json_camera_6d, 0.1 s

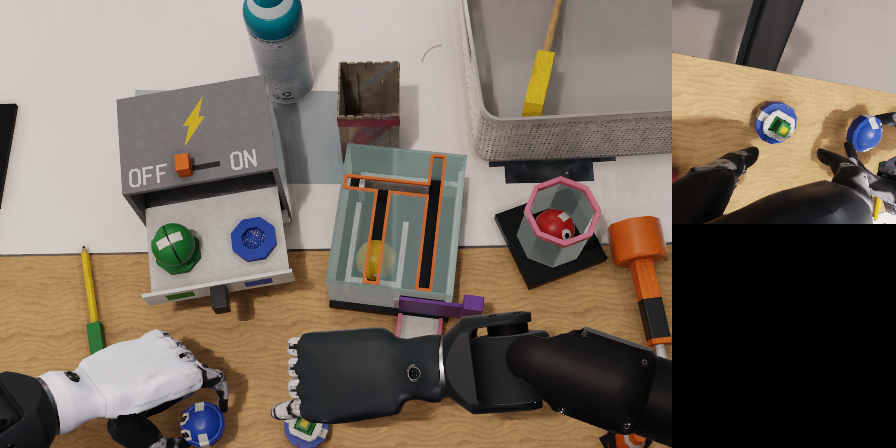R -26 179 810, -32 42 85, -93 4 -37, 50, tips -17 87 169, -16 157 178, -33 104 137, -39 104 115, -53 104 115. L -136 199 820, 50 76 41, 75 -62 23, 42, tips 42 103 149, 42 169 146, 50 117 106, 63 116 91, 86 113 82. Camera 876, -6 -38 -92
{"right": {"position": [-0.026, 0.179, 0.810], "rotation": [0.190, 0.908, -0.374, -0.929, 0.043, -0.368], "gripper": 0.050, "thumb": [-0.017, 0.087, 0.169], "index": [-0.016, 0.157, 0.178], "middle": [-0.033, 0.104, 0.137], "ring": [-0.039, 0.104, 0.115], "little": [-0.053, 0.104, 0.115]}, "left": {"position": [-0.136, 0.199, 0.820], "rotation": [-0.434, -0.196, 0.879, 0.753, -0.615, 0.234], "gripper": 0.042, "thumb": [0.042, 0.103, 0.149], "index": [0.042, 0.169, 0.146], "middle": [0.050, 0.117, 0.106], "ring": [0.063, 0.116, 0.091], "little": [0.086, 0.113, 0.082]}}

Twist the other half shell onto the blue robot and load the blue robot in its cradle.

{"right": {"position": [-0.017, 0.194, 0.818], "rotation": [0.322, 0.938, -0.130, -0.866, 0.237, -0.439], "gripper": 0.056, "thumb": [-0.017, 0.088, 0.169], "index": [-0.016, 0.157, 0.178], "middle": [-0.033, 0.104, 0.137], "ring": [-0.039, 0.104, 0.115], "little": [-0.053, 0.104, 0.115]}, "left": {"position": [-0.137, 0.199, 0.821], "rotation": [-0.437, -0.189, 0.879, 0.748, -0.620, 0.239], "gripper": 0.028, "thumb": [0.042, 0.102, 0.149], "index": [0.042, 0.169, 0.146], "middle": [0.050, 0.117, 0.107], "ring": [0.063, 0.116, 0.091], "little": [0.086, 0.113, 0.082]}}
